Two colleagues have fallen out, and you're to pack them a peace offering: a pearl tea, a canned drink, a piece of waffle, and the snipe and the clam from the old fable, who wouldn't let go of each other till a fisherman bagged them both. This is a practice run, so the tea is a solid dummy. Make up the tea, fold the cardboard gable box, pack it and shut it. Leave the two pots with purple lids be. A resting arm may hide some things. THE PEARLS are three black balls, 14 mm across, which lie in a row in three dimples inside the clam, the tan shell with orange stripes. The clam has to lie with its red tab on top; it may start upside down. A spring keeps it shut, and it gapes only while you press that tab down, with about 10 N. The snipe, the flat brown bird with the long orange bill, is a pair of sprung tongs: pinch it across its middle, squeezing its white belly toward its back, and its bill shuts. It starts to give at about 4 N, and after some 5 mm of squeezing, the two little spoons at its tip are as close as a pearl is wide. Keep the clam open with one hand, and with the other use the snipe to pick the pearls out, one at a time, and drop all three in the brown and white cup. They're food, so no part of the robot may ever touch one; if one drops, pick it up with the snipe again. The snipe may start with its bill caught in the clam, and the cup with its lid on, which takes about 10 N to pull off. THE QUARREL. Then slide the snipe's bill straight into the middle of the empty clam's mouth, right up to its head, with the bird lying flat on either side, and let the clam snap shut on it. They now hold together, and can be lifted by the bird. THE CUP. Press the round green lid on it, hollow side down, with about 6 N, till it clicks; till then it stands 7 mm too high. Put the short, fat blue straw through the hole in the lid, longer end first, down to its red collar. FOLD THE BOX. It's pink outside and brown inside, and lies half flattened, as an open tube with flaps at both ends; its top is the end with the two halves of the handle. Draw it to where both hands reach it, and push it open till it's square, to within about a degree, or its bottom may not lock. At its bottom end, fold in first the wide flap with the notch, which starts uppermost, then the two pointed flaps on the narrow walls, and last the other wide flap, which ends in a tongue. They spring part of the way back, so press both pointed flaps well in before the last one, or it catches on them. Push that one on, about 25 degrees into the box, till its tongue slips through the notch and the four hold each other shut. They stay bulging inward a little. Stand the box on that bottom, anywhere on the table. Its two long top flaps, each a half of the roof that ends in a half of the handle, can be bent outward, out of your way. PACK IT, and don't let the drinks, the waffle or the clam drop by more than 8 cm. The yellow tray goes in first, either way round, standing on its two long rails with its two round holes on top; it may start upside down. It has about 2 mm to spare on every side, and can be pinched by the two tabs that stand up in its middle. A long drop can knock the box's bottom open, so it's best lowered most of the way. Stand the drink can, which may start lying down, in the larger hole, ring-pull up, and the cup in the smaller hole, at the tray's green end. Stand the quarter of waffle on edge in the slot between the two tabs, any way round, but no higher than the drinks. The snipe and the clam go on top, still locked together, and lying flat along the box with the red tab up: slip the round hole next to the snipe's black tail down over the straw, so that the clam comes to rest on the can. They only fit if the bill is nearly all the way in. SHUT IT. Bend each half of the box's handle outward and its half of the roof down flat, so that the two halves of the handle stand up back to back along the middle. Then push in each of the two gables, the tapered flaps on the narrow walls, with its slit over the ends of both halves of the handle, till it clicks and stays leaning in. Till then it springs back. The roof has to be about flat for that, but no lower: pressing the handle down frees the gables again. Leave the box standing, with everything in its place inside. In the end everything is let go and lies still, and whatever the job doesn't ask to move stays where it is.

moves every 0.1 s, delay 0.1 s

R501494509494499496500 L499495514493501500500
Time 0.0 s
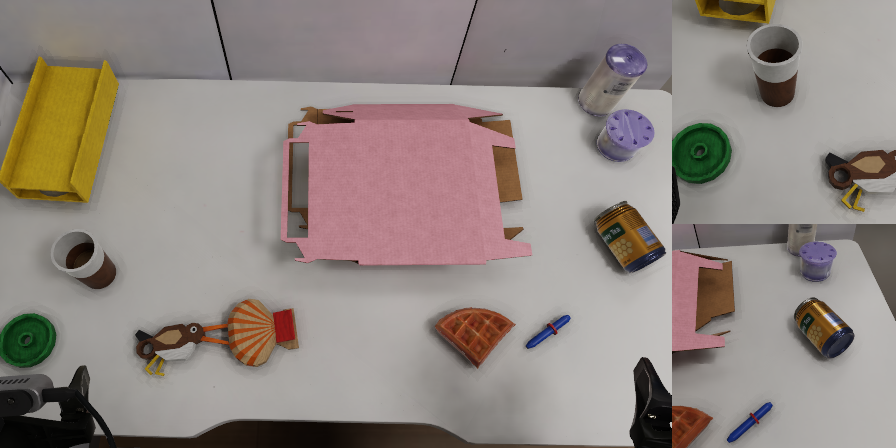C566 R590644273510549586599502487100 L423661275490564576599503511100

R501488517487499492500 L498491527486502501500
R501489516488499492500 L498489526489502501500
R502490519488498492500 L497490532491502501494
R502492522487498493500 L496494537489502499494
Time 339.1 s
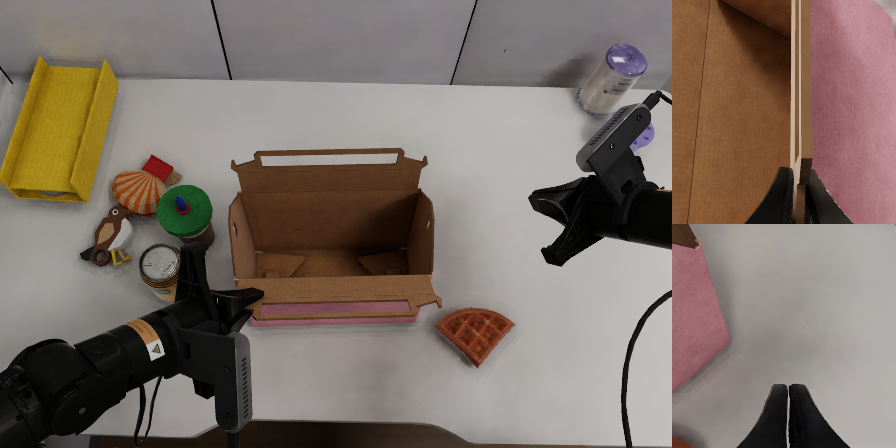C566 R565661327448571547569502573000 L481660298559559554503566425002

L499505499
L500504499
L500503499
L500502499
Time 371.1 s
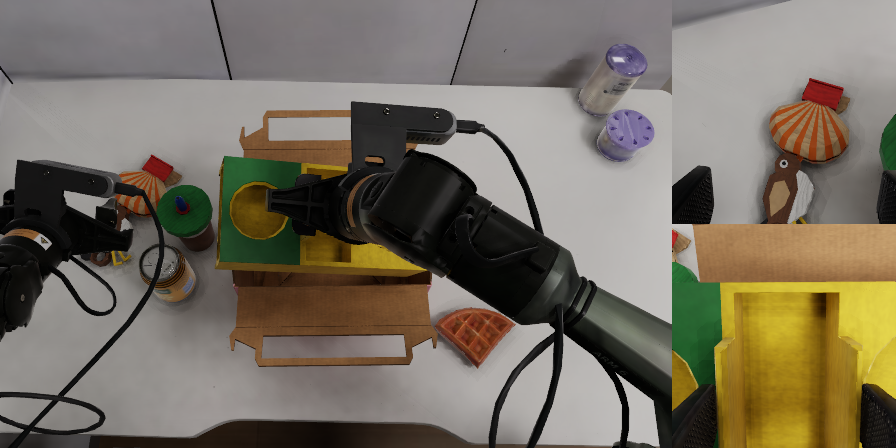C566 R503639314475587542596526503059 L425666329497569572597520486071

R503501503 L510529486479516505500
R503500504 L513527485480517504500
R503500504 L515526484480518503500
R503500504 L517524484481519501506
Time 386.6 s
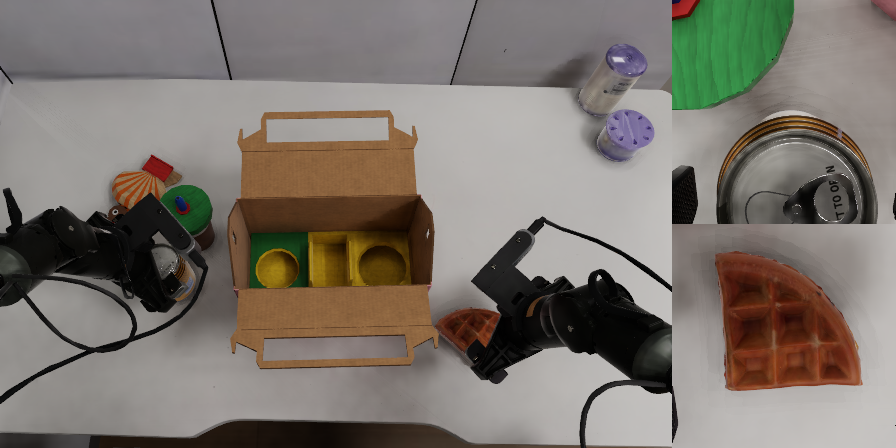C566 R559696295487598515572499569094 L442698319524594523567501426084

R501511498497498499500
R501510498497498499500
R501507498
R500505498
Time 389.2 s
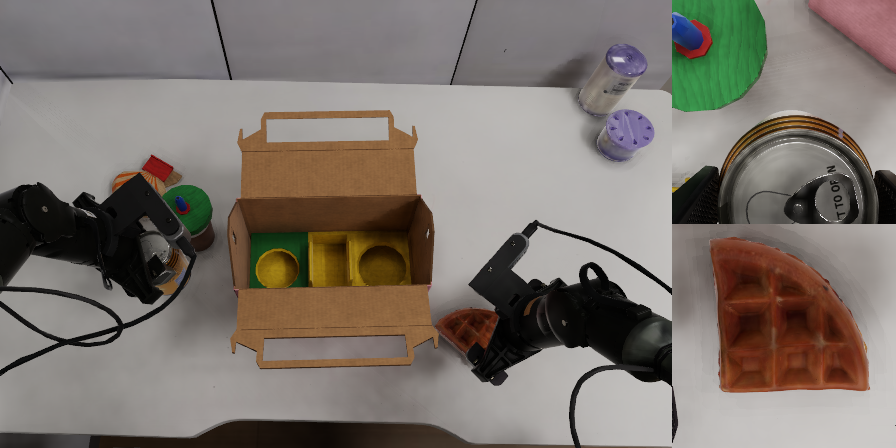C566 R560699295488599511571501571094 L444679317527594521562500422064

L512427526512506500490
L519431535514506499490
L524433538515507498490
L536442534513509497490
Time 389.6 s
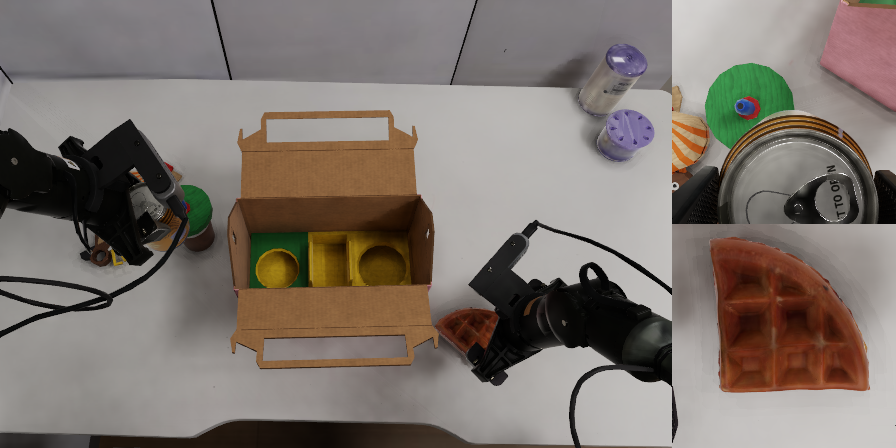C566 R560699295488599511571501571094 L447661324528592528558507419064

L545449529512511497490
L549461518509512497490
L548471510506511498490
L546477505505510498490
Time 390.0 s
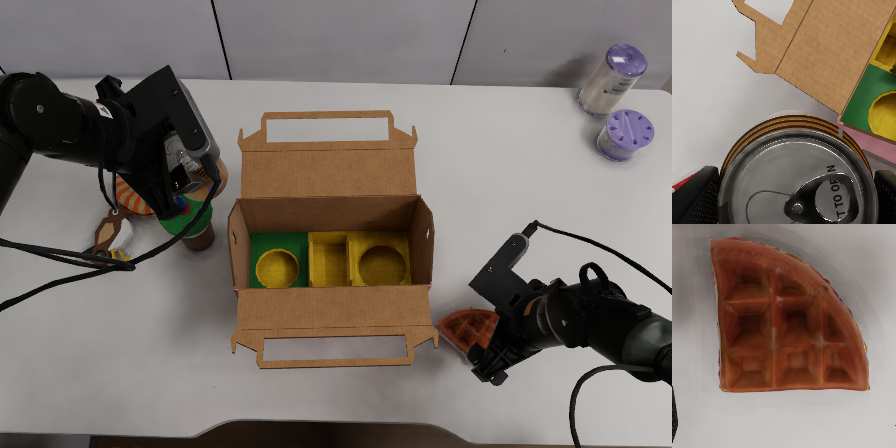C566 R560699295488599511571501571094 L462647334536587534546515413064

L531482503504507499490
L531484501504507498490
L535485499503508498490
L544486497503509498490
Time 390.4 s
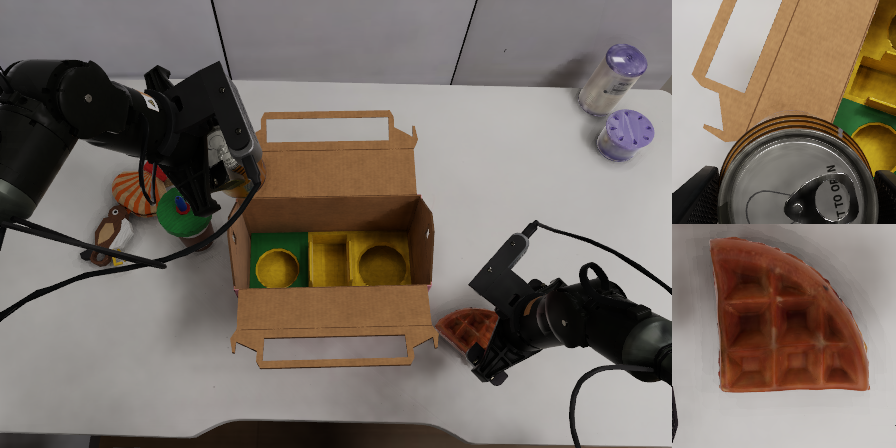C566 R560699295488599511571501571094 L473646334539587530537515408064

L533486497503507498490
L532488494503506498490
L534489492503507498490
L542489489503509498490
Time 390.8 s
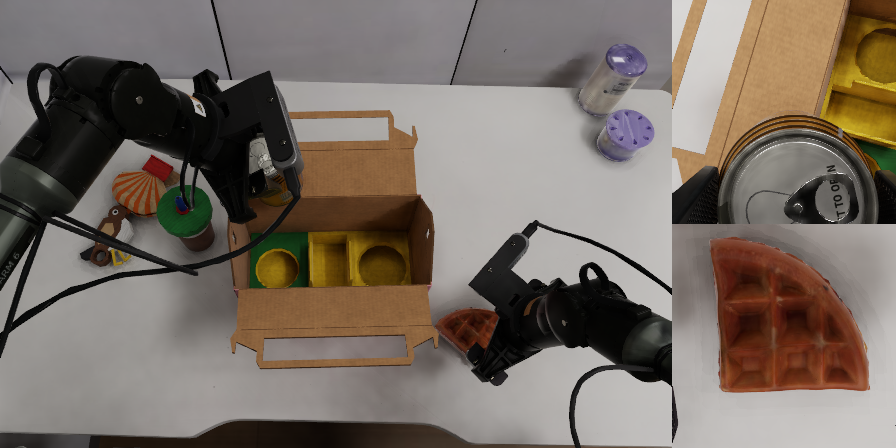C566 R560699295488599511571501571094 L483646332542587525529514405064

L532487493503507498490
L531488491503506498490
L533488489503507498490
L537489486503508497490
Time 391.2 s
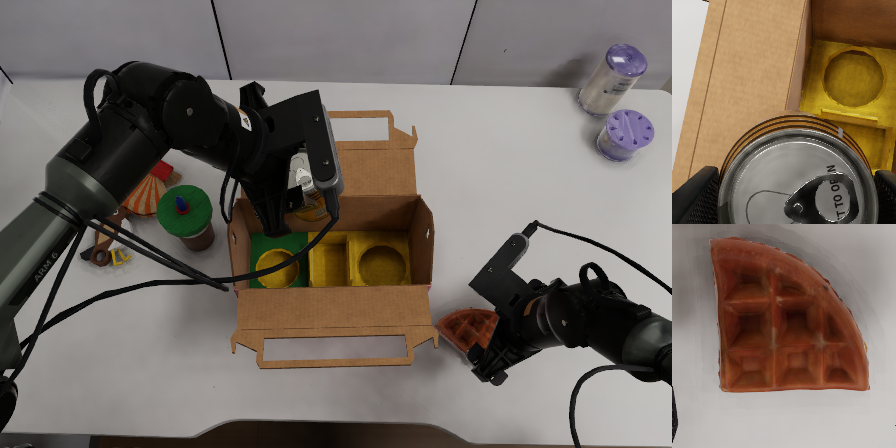C566 R560699295488599511571501571094 L494648328543588520519513403064

L530488489503506497490
L526487490503505497490
L523486492503504497490
L522485492503503497490
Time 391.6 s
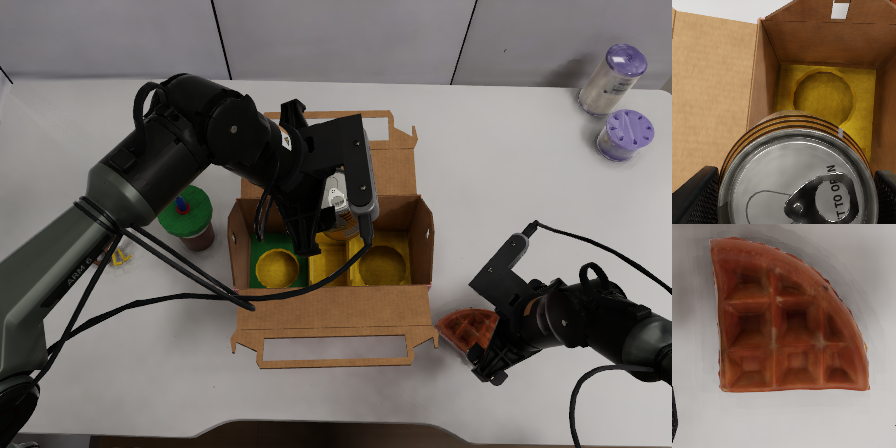C566 R560699295488599511571501571094 L503650323544588515511511401064

L519486493503503497490
L516486494503502497490
L513485496503502497490
L512485497503501497490
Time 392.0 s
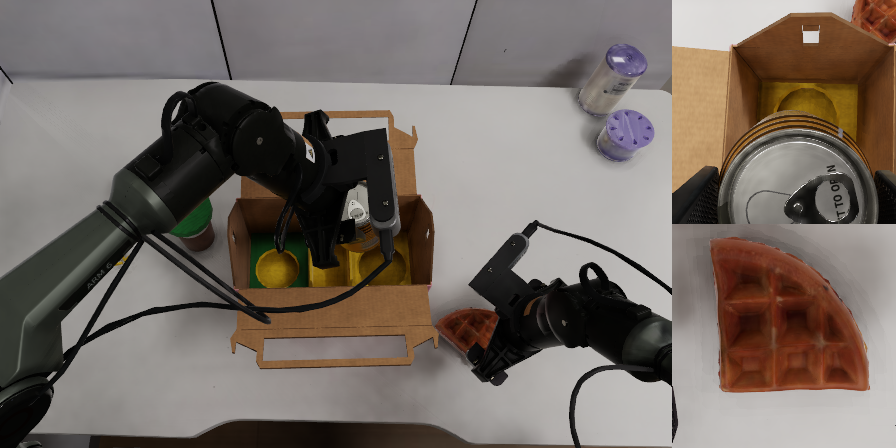C566 R560699295488599511571501571094 L508651320545589512506511401064

L511484497504501497490
L511485497504501497490
L511485497503501497490
L509484500503501496490
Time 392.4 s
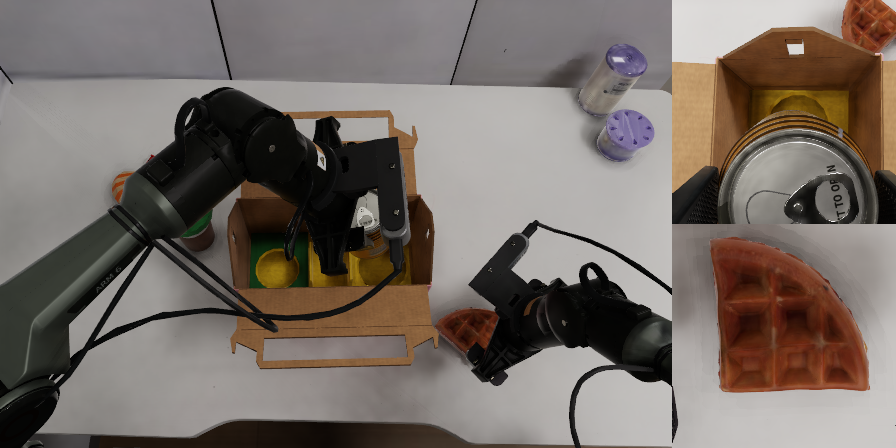C566 R560699295488599511571501571094 L511651318545589511504510401064

L507483501504500496490
L505483502504500496490
L505483502504500496490
L505483502504500496490
L505483502504500496490
L505483502504500496490
L504484502503500496490
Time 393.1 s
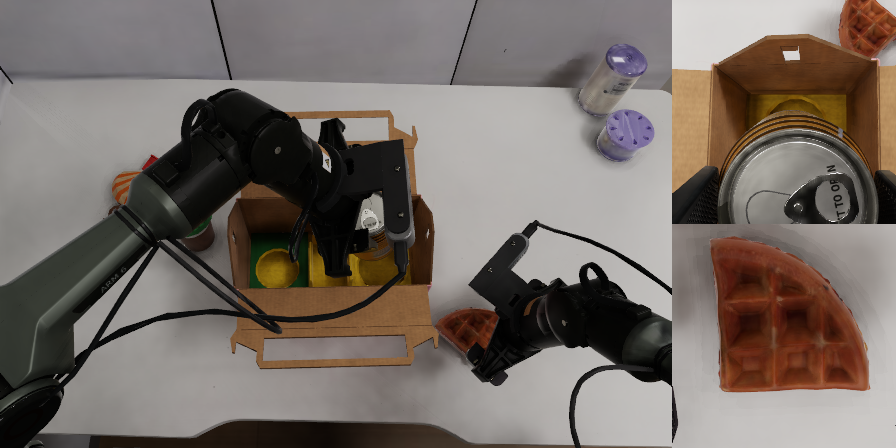C566 R560699295488599511571501571094 L512651318545589511504511401064

L503487501503499497490
L502490500
L501492500
L500492501
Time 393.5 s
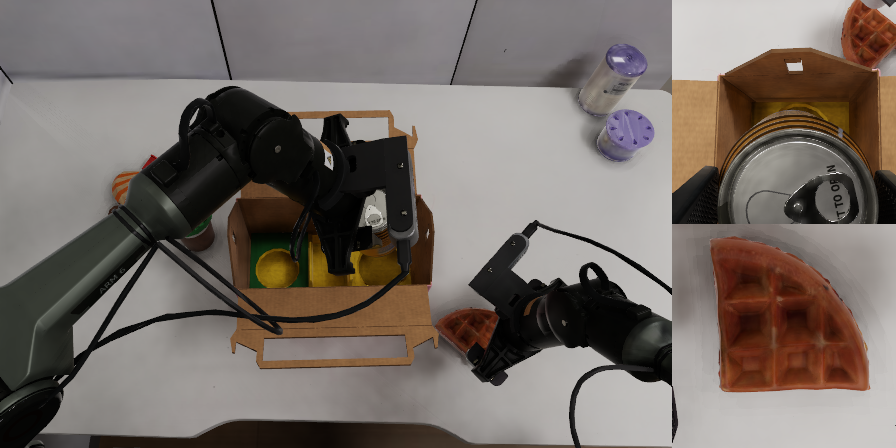C566 R560699295488599511571501571094 L513649318546588512503512401064

L500493501
L500493501
L500492501
L500493501
L500493501
L500492501
L500493501
L500493501
L501506502499499501490
L503519503497499504490
L506531504495499506490
L509539505494500508490
L510541506494499508490
